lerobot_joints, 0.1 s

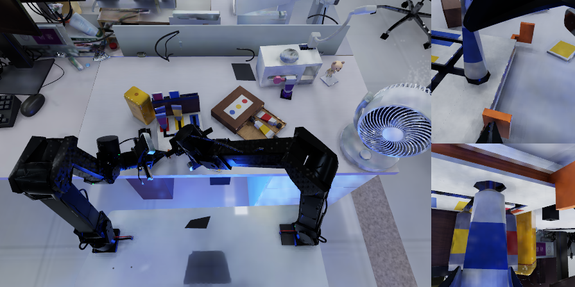R joints 58 105 61 7 22 -165, 316 79 98, 70 43 -58, -52 85 0, 35. L joints -2 97 19 38 58 38, 277 143 36, 36 -86 -35, -92 -39 0, 0. Camera -121 -16 832, 48 -2 -88, -3 -100 1
{"right_j1.pos": 57.6, "right_j2.pos": 105.3, "right_j3.pos": 61.3, "right_j4.pos": 7.2, "right_j5.pos": 22.4, "right_j6.pos": -164.9, "right_grip.pos": 39, "left_j1.pos": -1.6, "left_j2.pos": 97.0, "left_j3.pos": 19.4, "left_j4.pos": 37.8, "left_j5.pos": 58.1, "left_j6.pos": 38.0, "left_grip.pos": 0}

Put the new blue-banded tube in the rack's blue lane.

{"right_j1.pos": 56.5, "right_j2.pos": 105.9, "right_j3.pos": 62.9, "right_j4.pos": 6.5, "right_j5.pos": 21.6, "right_j6.pos": -165.5, "right_grip.pos": 28, "left_j1.pos": -1.6, "left_j2.pos": 97.0, "left_j3.pos": 19.4, "left_j4.pos": 37.8, "left_j5.pos": 58.1, "left_j6.pos": 38.0, "left_grip.pos": 0}
